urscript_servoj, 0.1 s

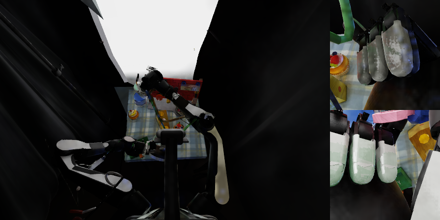R joints 12 -120 114 6 -76 -150, 559 71 260, 26 -64 -72, -5 -76 65, 22, tips 49 102 68, 59 61 78, 27 85 -5, 45 78 -12, 57 81 -32. L joints 43 -51 35 79 -38 150, 280 -18 206, 81 -58 -7, -54 -71 -45, 32, tips 37 -102 73, 40 -48 80, 18 -76 6, 34 -76 -8, 48 -75 -21. Camera -30 3 1076, 47 2 -88, 1 -100 -1
servoj([0.2143, -2.1016, 1.9963, 0.1011, -1.3248, -2.6112]) # right
rq_move(195) # right
set_thumb([0.049, 0.102, 0.068]) # right
set_index([0.059, 0.061, 0.078]) # right
set_middle([0.027, 0.085, -0.005]) # right
set_ring([0.045, 0.078, -0.012]) # right
set_little([0.057, 0.081, -0.032]) # right
servoj([0.7524, -0.8925, 0.6167, 1.3837, -0.6668, 2.6129]) # left
rq_move(170) # left
set_thumb([0.037, -0.102, 0.073]) # left
set_index([0.040, -0.048, 0.080]) # left
set_middle([0.018, -0.076, 0.006]) # left
set_ring([0.034, -0.076, -0.008]) # left
set_little([0.048, -0.075, -0.021]) # left

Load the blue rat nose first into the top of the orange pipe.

servoj([0.2039, -2.0651, 1.9555, 0.0963, -1.3106, -2.6046]) # right
rq_move(255) # right
rq_move(155) # left
set_index([0.040, -0.049, 0.079]) # left
set_middle([0.018, -0.076, 0.005]) # left
